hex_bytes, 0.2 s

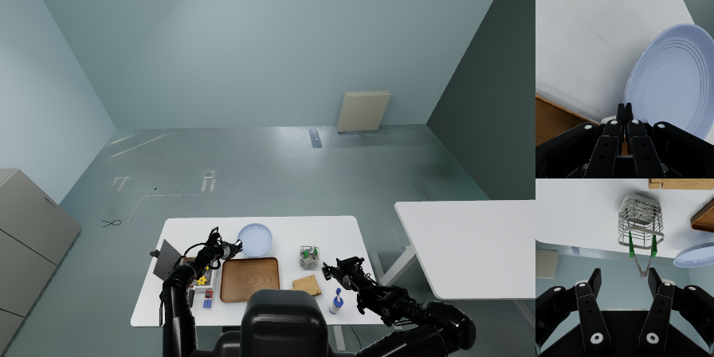R 266 1020 455, -20 65 73, -96 1 -27, 61. L -168 1161 593, 35 81 46, 64 -57 51, 4. Camera 1239, -1 72 69, 100 2 0

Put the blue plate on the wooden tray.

8008008008008008004CF72B6F87348047B4836FFF
